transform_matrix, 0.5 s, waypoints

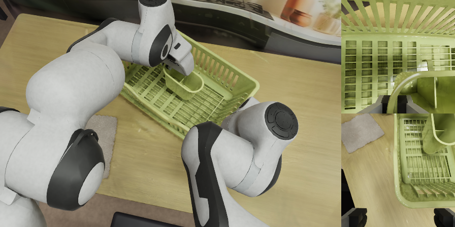R 401 -115 276, 13 27 -96, 89 -45 0, 74. L 634 81 203, -3 -11 -99, -44 -89 11, 5. Camera 154 -38 1016, 36 8 -93, 22 -98 0
right matrix: 0.428 0.895 0.127 0.401 0.855 -0.446 0.265 -0.115 0.294 -0.005 -0.956 0.276; gripper: 0.074
left matrix: 0.898 -0.439 -0.025 0.634 -0.438 -0.892 -0.111 0.081 0.026 0.111 -0.993 0.203; gripper: 0.005

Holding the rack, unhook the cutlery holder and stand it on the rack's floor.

right matrix: 0.410 0.903 0.131 0.397 0.859 -0.430 0.277 -0.113 0.307 -0.001 -0.952 0.284; gripper: 0.076
left matrix: 0.898 -0.440 -0.007 0.638 -0.438 -0.892 -0.113 0.080 0.044 0.105 -0.994 0.136; gripper: 0.000
